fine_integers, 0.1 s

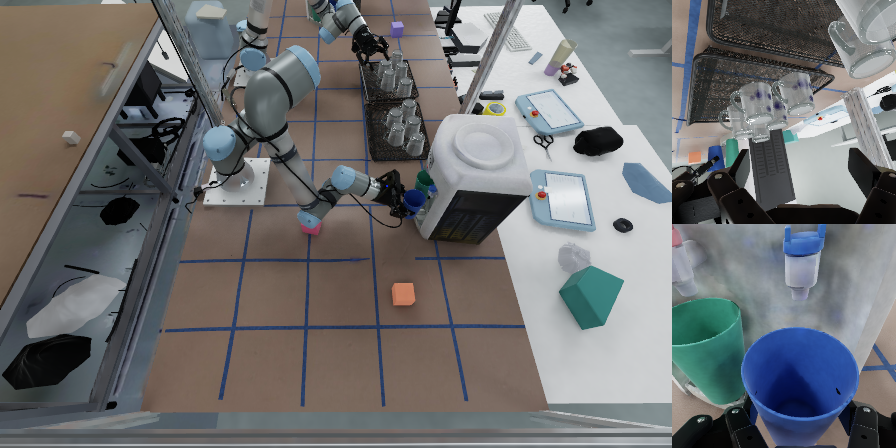R 696 -550 93, 85 -3 -53, -4 -100 0, 69. L 623 147 184, 56 -65 -52, 82 54 19, 87. Camera 432 -1123 1004, -2 48 -88, 100 0 -2
69569,-55034,9264,27355,-607,15096,6886,62346,14714,18447,11115,18335,-3713,8712

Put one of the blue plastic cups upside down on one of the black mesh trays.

67462,-54961,10554,27295,-584,15116,2908,60763,12986,18907,8913,18280,-5188,8760
